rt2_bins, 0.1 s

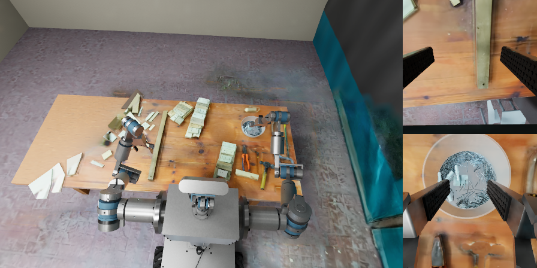R 693 -355 101, 41 1 -91, 4 -100 0, 56. L 425 392 129, 1 -3 -100, -7 -100 3, 93. Camera -159 -1 1385, 51 2 -86, 6 -100 1

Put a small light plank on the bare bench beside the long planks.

0 128 128 128 128 128 128 98 138 107 123 120 127 111 2
